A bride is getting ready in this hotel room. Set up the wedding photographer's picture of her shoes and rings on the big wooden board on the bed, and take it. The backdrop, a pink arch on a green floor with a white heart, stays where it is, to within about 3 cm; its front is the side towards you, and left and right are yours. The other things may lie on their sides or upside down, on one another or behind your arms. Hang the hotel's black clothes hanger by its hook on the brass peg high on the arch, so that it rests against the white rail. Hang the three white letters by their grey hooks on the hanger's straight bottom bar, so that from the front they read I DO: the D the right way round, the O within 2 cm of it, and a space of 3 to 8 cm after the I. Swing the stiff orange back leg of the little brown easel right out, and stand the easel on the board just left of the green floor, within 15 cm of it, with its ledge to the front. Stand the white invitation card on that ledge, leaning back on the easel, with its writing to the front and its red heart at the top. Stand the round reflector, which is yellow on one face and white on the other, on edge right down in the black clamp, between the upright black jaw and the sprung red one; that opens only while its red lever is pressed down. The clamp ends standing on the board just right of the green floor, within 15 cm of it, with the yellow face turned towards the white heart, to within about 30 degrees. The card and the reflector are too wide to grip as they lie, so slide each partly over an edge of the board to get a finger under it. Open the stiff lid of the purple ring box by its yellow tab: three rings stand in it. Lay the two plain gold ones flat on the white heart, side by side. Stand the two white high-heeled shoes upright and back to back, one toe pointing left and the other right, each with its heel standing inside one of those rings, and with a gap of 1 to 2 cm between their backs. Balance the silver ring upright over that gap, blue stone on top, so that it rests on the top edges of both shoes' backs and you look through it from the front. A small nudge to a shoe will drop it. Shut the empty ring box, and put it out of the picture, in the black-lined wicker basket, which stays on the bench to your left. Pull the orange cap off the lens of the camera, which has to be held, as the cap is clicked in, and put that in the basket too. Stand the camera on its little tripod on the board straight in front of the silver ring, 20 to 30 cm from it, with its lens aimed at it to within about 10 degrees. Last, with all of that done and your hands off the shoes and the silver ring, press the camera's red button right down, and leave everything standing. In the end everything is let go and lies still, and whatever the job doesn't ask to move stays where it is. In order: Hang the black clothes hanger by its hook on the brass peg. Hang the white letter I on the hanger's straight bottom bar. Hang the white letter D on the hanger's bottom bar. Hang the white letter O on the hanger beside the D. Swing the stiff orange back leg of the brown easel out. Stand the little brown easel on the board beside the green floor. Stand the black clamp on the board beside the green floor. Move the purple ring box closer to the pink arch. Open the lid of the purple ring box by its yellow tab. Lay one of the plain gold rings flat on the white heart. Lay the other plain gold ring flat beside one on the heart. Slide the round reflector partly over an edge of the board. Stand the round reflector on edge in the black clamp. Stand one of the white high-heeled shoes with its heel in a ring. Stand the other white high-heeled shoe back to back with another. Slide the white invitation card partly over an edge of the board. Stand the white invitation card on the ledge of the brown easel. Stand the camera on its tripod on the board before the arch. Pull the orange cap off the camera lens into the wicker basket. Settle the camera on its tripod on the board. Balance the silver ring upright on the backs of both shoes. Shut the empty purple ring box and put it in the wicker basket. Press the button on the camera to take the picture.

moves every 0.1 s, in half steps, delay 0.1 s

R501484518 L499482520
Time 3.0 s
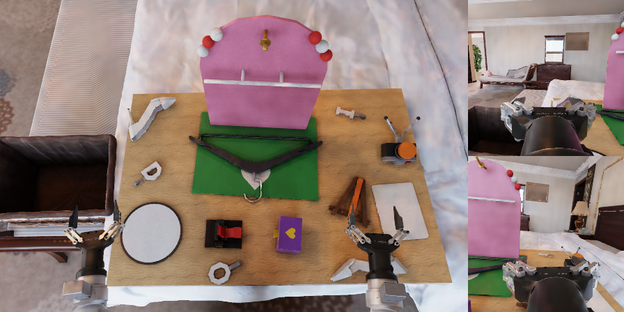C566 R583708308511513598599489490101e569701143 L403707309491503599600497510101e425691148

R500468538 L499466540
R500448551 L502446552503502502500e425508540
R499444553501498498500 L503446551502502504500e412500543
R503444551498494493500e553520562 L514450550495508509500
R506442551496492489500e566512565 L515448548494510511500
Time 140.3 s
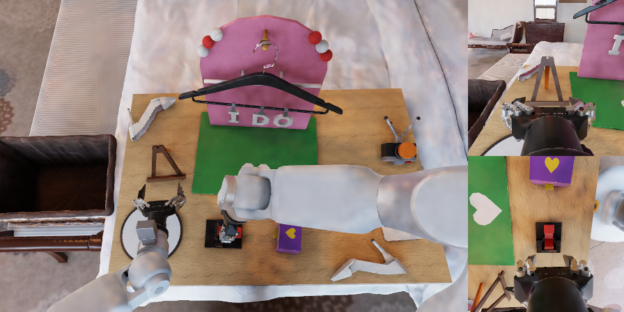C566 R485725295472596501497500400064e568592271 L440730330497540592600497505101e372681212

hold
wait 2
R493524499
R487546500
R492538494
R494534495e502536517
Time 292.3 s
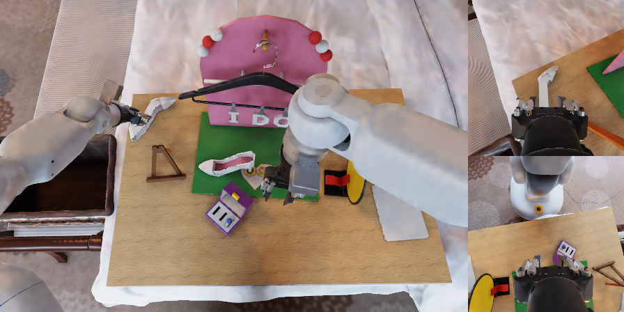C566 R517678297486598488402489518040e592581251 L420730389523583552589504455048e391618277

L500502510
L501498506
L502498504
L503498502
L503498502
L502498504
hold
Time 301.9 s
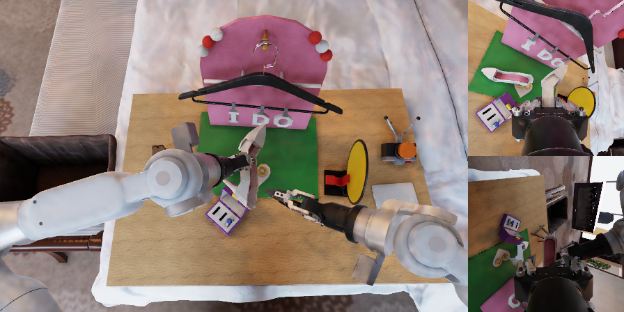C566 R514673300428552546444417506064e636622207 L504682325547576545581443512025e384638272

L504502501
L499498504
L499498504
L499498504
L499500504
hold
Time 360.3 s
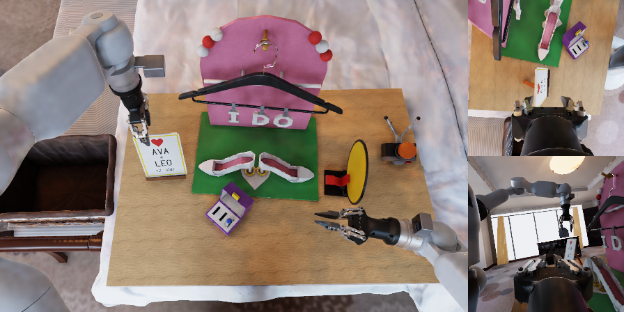C566 R542701295402491516514515598019e633659210 L438689347504599483514483402066e412587276

L500494503
L500496503
L500496503
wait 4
R509488505498510499500
R518476512498520496500
R538466517498528493500
R544460522496532492500
R553462527496532492540
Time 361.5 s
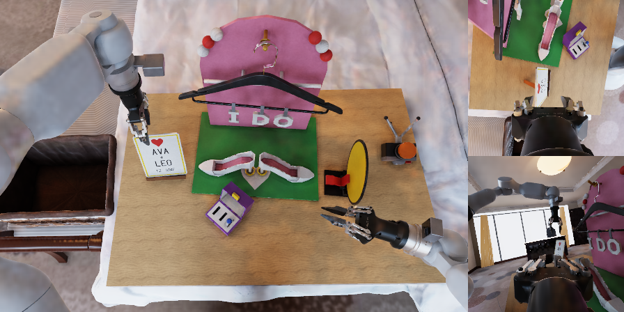C566 R547697299405495532530516594019e635653203 L438688347504599483514483402066e412587276

R557468528496530492540
R547476525498524493540
R549480526499522494540
R557484535498524493540
R561486536498526493526
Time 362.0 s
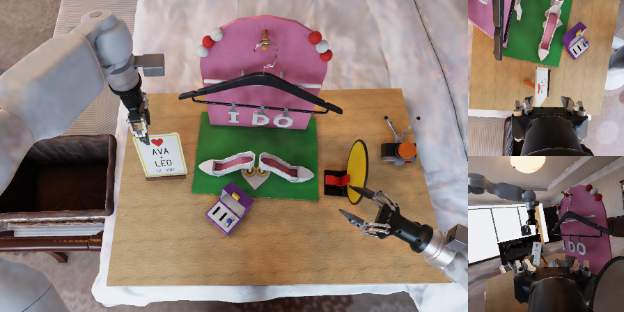C566 R560692307416502553553516583082e637643192 L438688347504599483514483402066e412587276

R561488536499524494511
R562496534498524493500
R567498538498524493500
R541494522501514496500
R541500525500516497500
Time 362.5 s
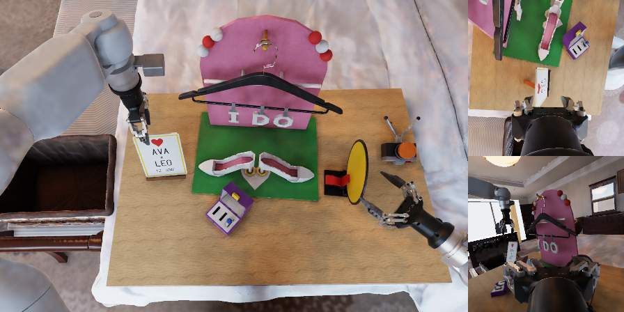C566 R575691316428508569570514570100e637638188 L438688347504599483514483402066e412587276

R557508535499522494500
R565510537498522493500
R544506522498514496500
R545510523498516496500
R556518532499520494500
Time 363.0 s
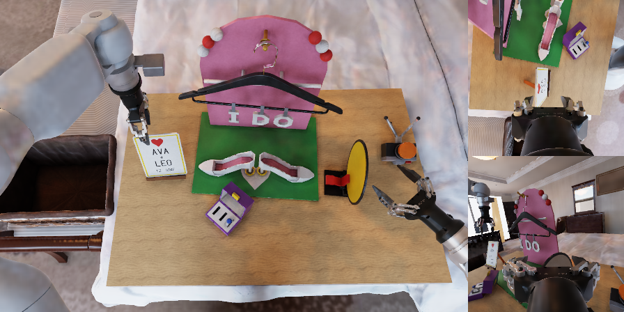C566 R587694323441512579580513558100e637638187 L438688347504599483514483402066e412587276

R562524534498522493500
R538518523498514496500
R535522520498514496500
R547534527497520495500
R553540529497522495500
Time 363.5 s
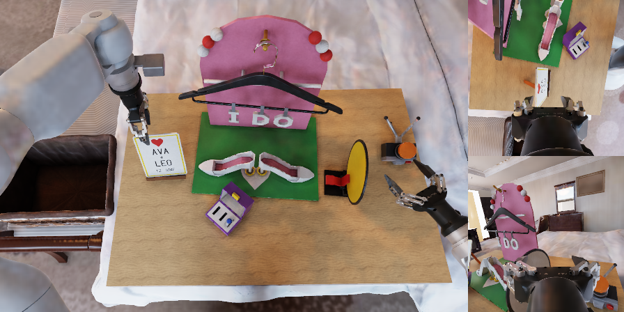C566 R600699331455516588589509544100e637639188 L438688347504599483514483402066e412587276

R533526519500512497500
R530530516500512497500e498524506
R543544524497520495500e498530509
R545558523495522496500
R524536514497512498500
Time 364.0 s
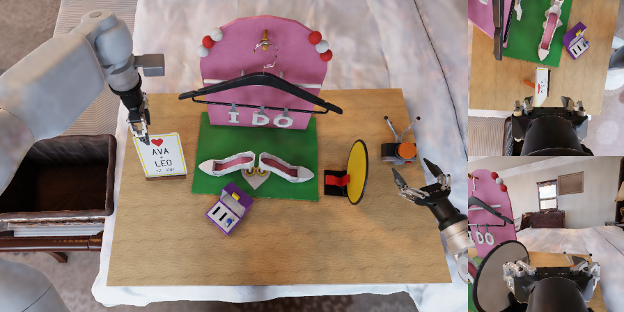C566 R611709337471519594596506528100e637645191 L438688347504599483514483402066e412587276

R524536514498514496500
R533550519499518494500
R531564519498520496500
R521542512497512498500
R514542508498510499500
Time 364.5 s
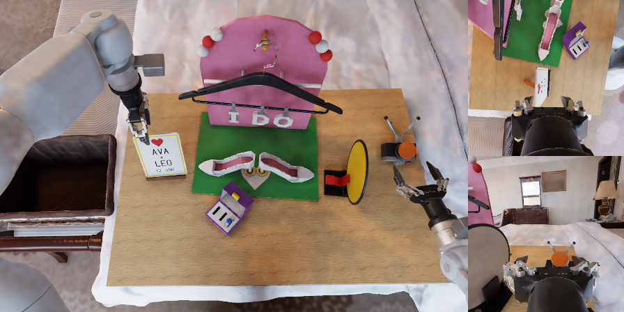C566 R619721341486522597599503514100e636652196 L438688347504599483514483402066e412587276

R523548510498516496500
R512556507497514498500
R509542507500510497500e489538507
R509524505500506497500e492528501
R509522502498506499500
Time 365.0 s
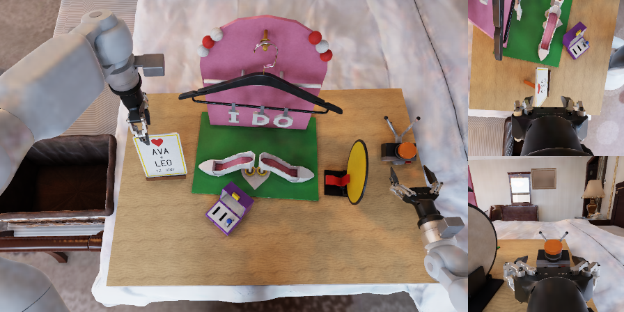C566 R622731344496523597600500504100e634659199 L438688347504599483514483402066e412587276

R510520503498508499500
R505520504500506500500
R502516501
R504516501498504499500
R506514502
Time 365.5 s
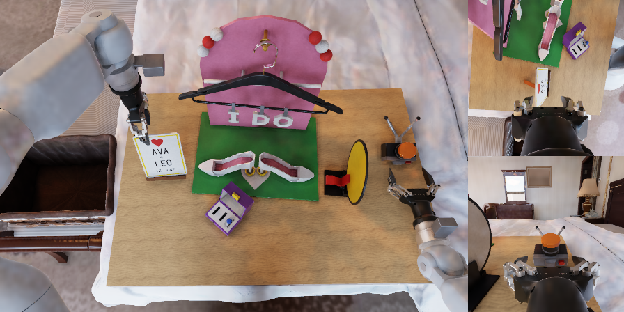C566 R624736344501524597600499499100e633663201 L438688347504599483514483402066e412587276

R503514502500504500500
R504514501
R500510500
hold
hold
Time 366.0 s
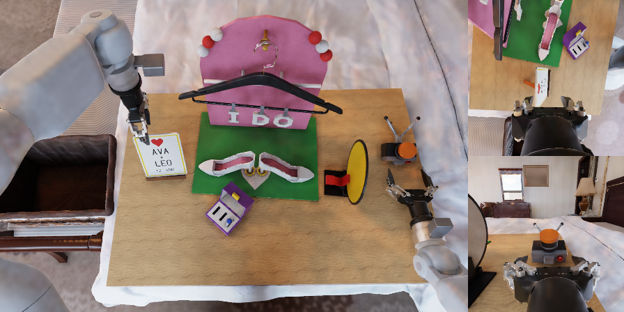C566 R625738345503524597600499497100e632665202 L438688347504599483514483402066e412587276

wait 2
R502504520
R503508538500500497500
R501504550
R501502547
R503500538
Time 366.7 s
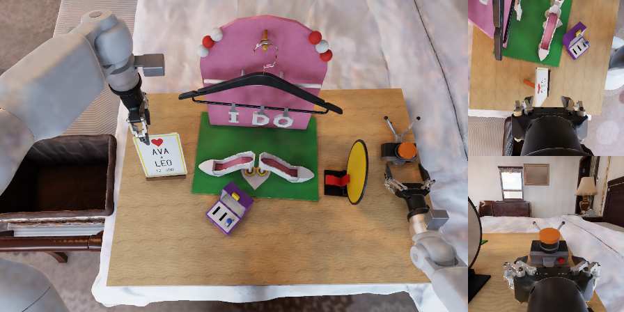C566 R625741351503524597600498497100e630668206 L438688347504599483514483402066e412587276

R503498522
R504498518
R502500520
R501500521
R502498520
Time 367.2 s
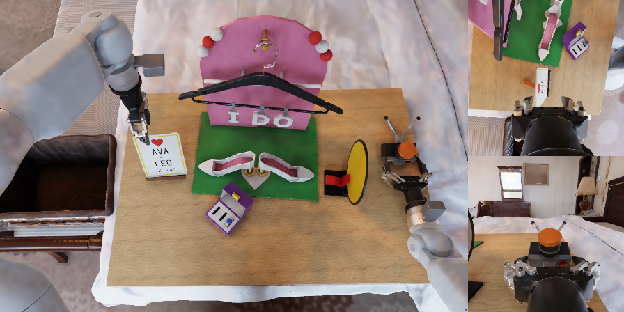C566 R625742357503524597600498497100e628671210 L438688347504599483514483402066e412587276

R500496513
R500496513e494512501
R502498514e492514504
R502504514
R501504508
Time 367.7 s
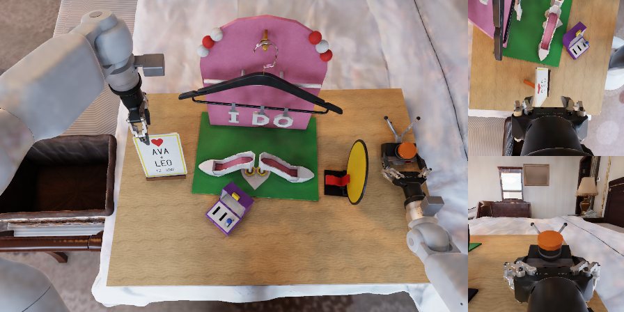C566 R625742360503524597600498497100e627674212 L438688347504599483514483402066e412587276

R501498506500498500483
R502494504500498500483
R503494502500500500487
R503494502500500500488
R503496502500500500487
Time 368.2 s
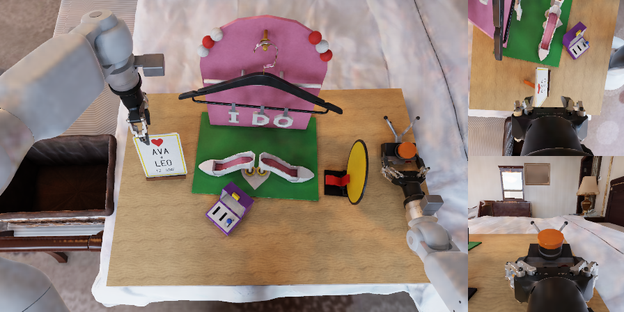C566 R625743361502524597600498498096e626674212 L438688347504599483514483402066e412587275

R503496502
R502496501
R502496501
R502496501
R502496501
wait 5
R498482499 L516482492500502497500
R498466499 L534464486501504496500
R495440493500498497490 L556444481502508494500
R487426487498494499490 L567436474502510491500
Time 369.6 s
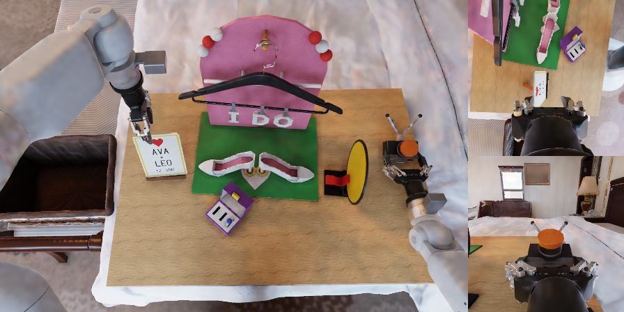C566 R625738360502525597600498498096e628671210 L442683345506598484512483402066e412584274

R478408480497490498490 L575432470502510491508e525452471
R470400474495488496490 L577434467502510491508e534450471
R461394469495486496490 L576438468502510494506
R455396467494486495490 L575440467502510494500
R457412471495488493490e512450456 L570450469502510494500
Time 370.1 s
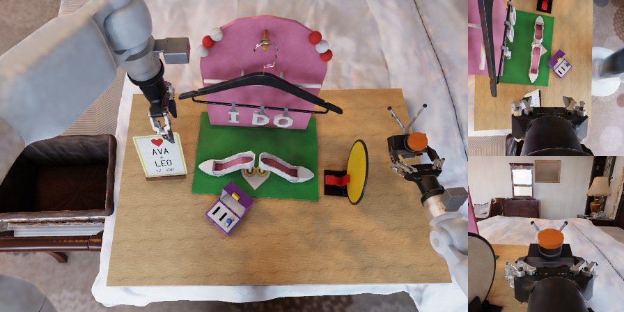C566 R618716354494530595600495508096e635656201 L461667338512598485502484401074e418574267

R459426475498488496490e507464462 L562458473502508494500
R460442473495488496490 L556466475499506494500e532472482
R477470481496494499490 L535478485e534474486
R472462483498494499490 L528480487502504501500
R462458477495492496490 L542476482502504497500
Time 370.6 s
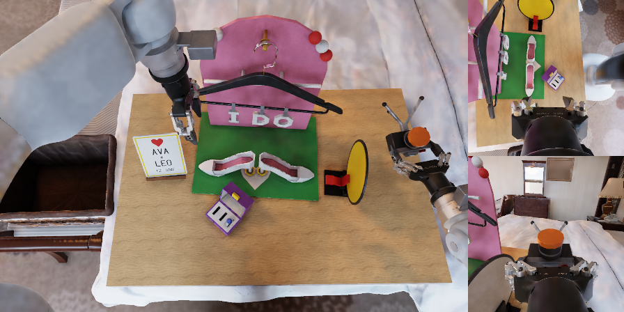C566 R610700348487534593598493516096e637646193 L475657332516597484496485401074e423568263

R456442475495488496490 L557468476502506494500
R471460485498492499490 L535480485
R470466484497494498490 L538484484500506497500
R457464476495492496490 L551480477501506496500e526486490
R447446476498488496490 L563472476502508494500e527484486
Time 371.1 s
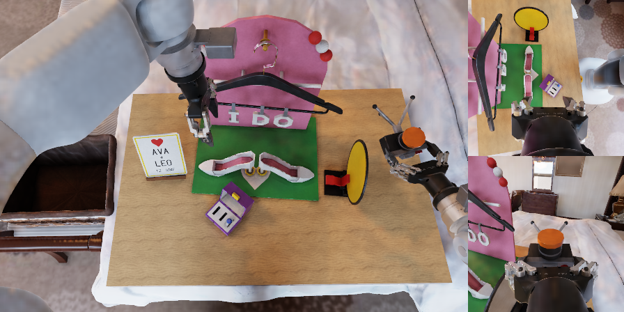C566 R600691343481538590597491524096e637640188 L486651328520597485491486401074e426566261

R467468484497492498490 L534482486
R465470483497494498490 L535488485500504497500
R455468477495492496490 L547486479501506496500
R441456474495488496490 L560480476502508494500
R464470484497492498490 L537488486501504496500
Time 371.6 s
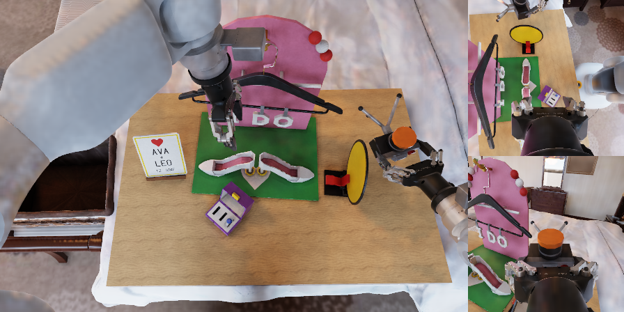C566 R589682337475543587594489532096e637636185 L498646323523596485485488402074e430564259

R461474485498492499490 L527494488500504497500
R451476479495492496490 L530494488501504496500
R436466475495488496490 L540494485501506496500
R458474485498492499490 L524498489
R458480485497492498490 L509500495
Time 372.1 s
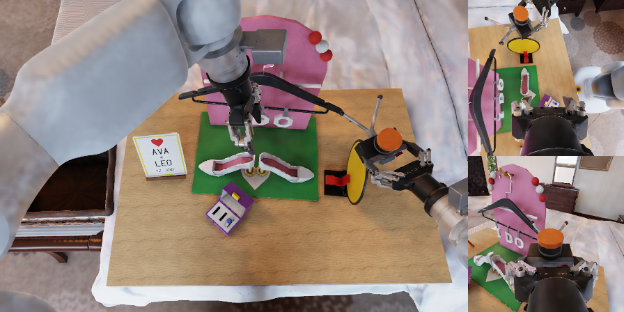C566 R577675332470546583591489540096e637635184 L506644320526595484481489403074e432563259

R446482478494490495490
R429470477497488498490
R454480487498492499490
R454484487497490498490
R442486482494488498490
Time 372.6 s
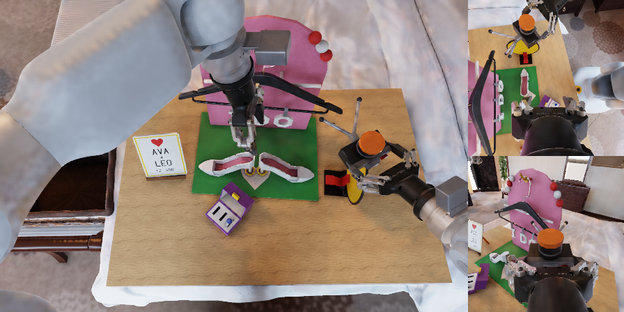C566 R566670327465551579587488547096e637637187 L506644319526595484480489403074e433563259

R423478477494486498490
R452486487497492498490
R450486489498490499490
R441494484495488496490
R424488480495486496490
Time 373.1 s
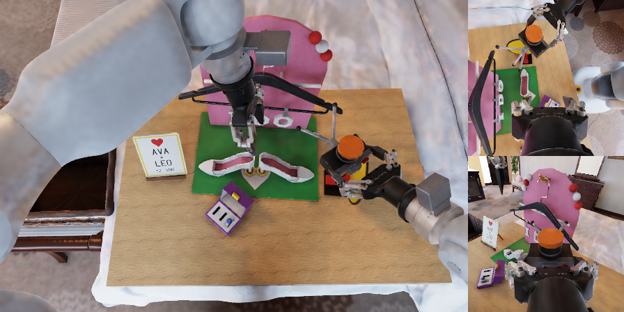C566 R552668322459556572582488555096e637640194 L506644319526595484480489403074e433563259

R452490490497490498490
R455488492498490496490
R440498488494488495490
R426496484493482492490
R454492494498488493490
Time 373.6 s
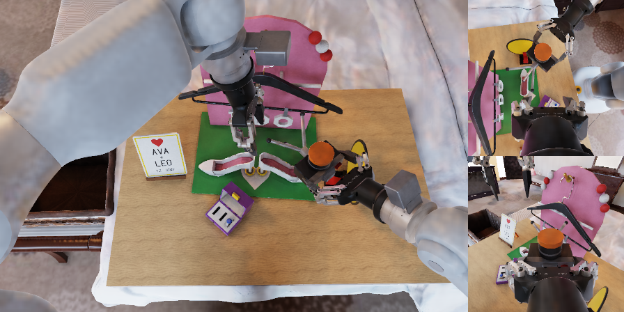C566 R536668317453561564576490565096e637633204 L506644319526595484480489403074e433563259

R457500499497488495490
R443514498492484494490
R431518494491480493490
R443522501491482493490
R457524506491484493490
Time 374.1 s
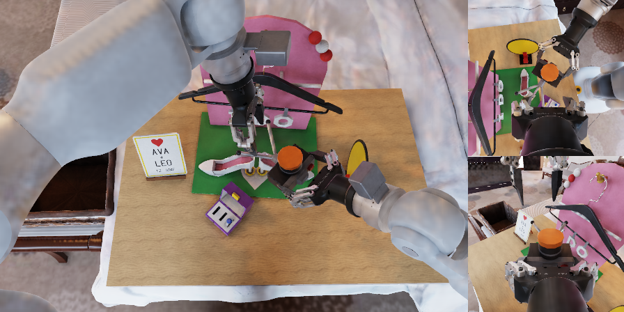C566 R522670315448567553565491575096e634623217 L506644319526595484480489403074e433563259

R467524509492486494490
R474518510494490495490
R484514508495494496490e483458522
R489514507497494498490e482454516
R494512511498494496490
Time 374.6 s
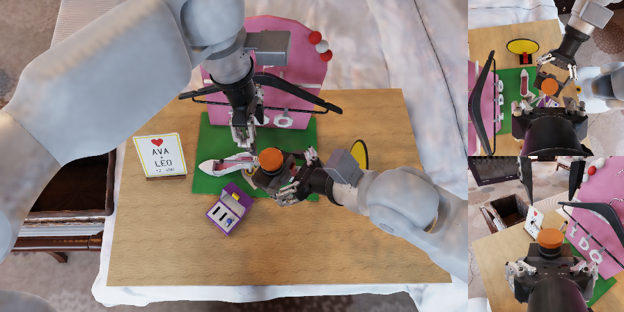C566 R514674316445572543557493582096e629616228 L506644319526595484480489403074e433563259

R494514511498494496490
R491514508497494498490
R492516507494496498490e479458517
R494516508495496496490e475448516
R498508509
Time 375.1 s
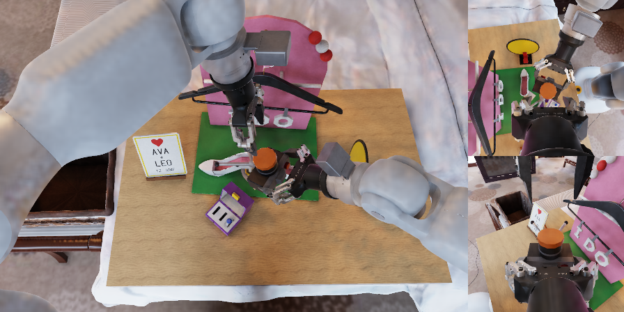C566 R511677317444574538552495585096e626609231 L506644319526595484480489403074e433563259

R499504507
R502504504e494488501
R502504504e496488499
R503502502
hold
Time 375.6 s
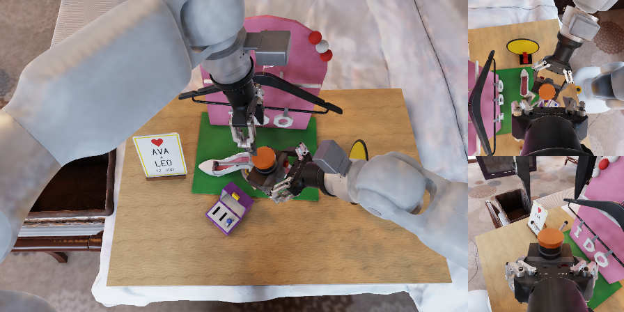C566 R511678318445575538551494586096e624605232 L506644319526595484480489403074e433563259

hold
hold
hold
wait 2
L505522497504502501500
L511544493509502505500
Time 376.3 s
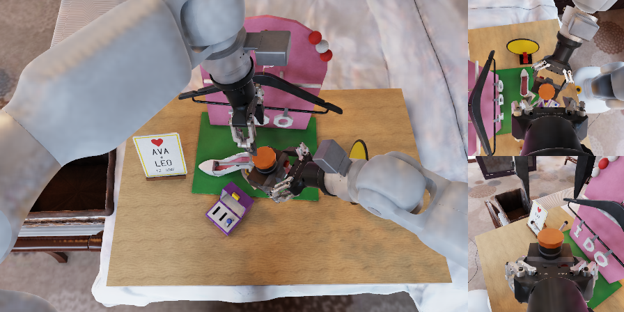C566 R511678318445575538551494586096e624605232 L507645320525595485480490402074e433563259

L507532488
L506526489
L507528495504502501500
L506532492
L506526492
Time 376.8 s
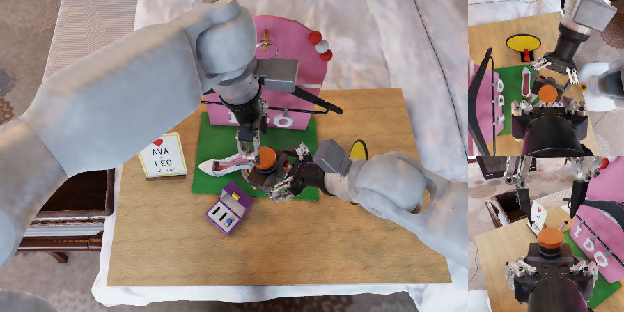C566 R511678318445575538551494586096e624605232 L508654318523597489479494402074e433563259

L504518495502502501500
L504514495
L504512498
L504514498
L504514498
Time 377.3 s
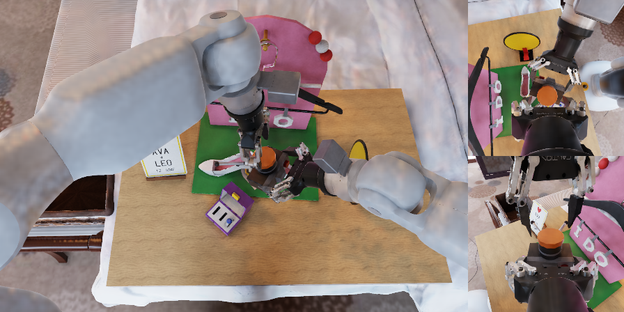C566 R511678318445575538551494586096e624605232 L509659318522597490479495402074e433563260

L505514497
L504510498
L502504497500500500464
L501500498500500500464
L503498500500500500474
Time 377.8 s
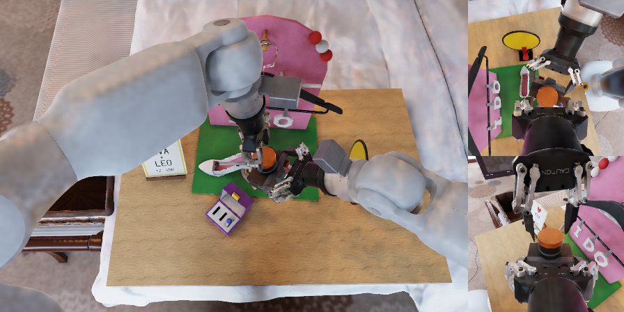C566 R511678318445575538551494586096e624605232 L510661317522597490479494402058e434564261

L503498500500500500488
L503496500500500500488
L501498498500500500488
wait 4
L500492500
L499488502
L497480500
R501504498 L496474502
